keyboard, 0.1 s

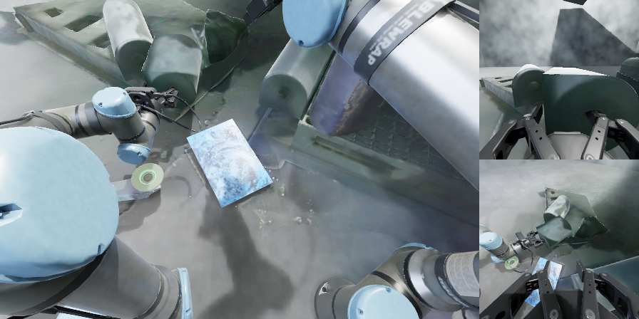R 43 255 510, -50 75 43, 66 0 75, 58. L -267 537 598, 2 11 99, 100 -1 -2, 87. Camera 745, 2 87 49, 100 -2 0

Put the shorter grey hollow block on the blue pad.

L> a1 x1
